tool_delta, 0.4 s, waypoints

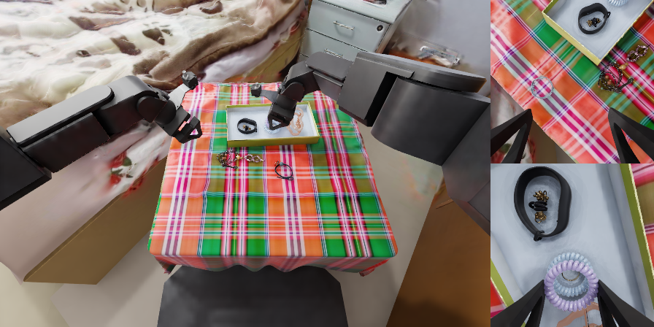R 95 535 470, -23 97 7, 28 0 96, 53. L -150 446 377, 33 88 34, 71 1 -71, 82. Base. Camera 570, 0 86 50, 100 0 0

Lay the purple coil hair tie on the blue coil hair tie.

R501506503497501503495 L500500500500500500499 B500500500
